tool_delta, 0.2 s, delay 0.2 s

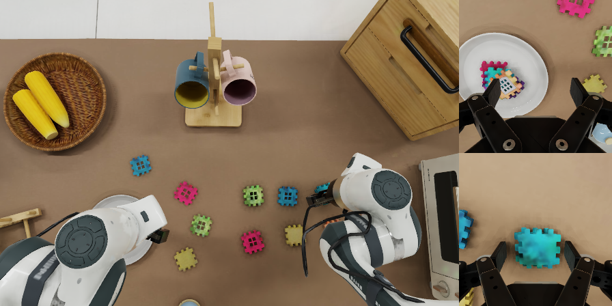R 278 904 19, -3 100 0, 95 3 32, 76. L -208 795 -57, -2 100 -1, 95 2 -30, 87. Camera 911, 1 99 15, 100 -1 0

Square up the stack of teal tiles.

R499501497500500501501 L500500500500500500501
